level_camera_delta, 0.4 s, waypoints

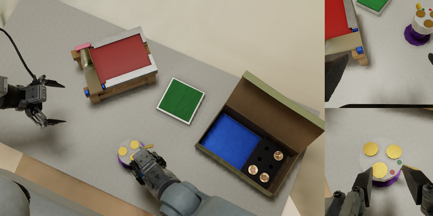R -70 1232 157, -38 80 47, 76 -2 65, 42. L -277 1146 297, 71 70 6, 9 -1 -100, 101. Camera 1380, 0 97 24, 100 0 0

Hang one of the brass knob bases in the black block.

R490496493500510502502 L497499505501499501501
